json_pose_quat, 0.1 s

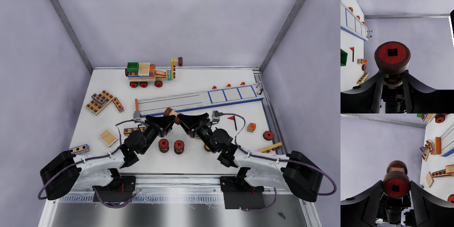R 224 -17 249, 80 60 6, 11 -4 -99, 51. L 226 26 248, 83 -56 6, -5 3 100, 31. Camera -173 15 960, 51 2 -86, 1 -100 -2
{"right": {"position": [0.224, -0.017, 0.249], "rotation": [0.636, -0.627, 0.276, -0.356], "gripper": 0.051}, "left": {"position": [0.226, 0.026, 0.248], "rotation": [0.643, 0.604, 0.322, 0.343], "gripper": 0.031}}

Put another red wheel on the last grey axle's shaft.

{"right": {"position": [0.221, -0.016, 0.247], "rotation": [0.630, -0.653, 0.255, -0.335], "gripper": 0.011}, "left": {"position": [0.209, 0.010, 0.249], "rotation": [0.661, 0.621, 0.288, 0.307], "gripper": 0.000}}
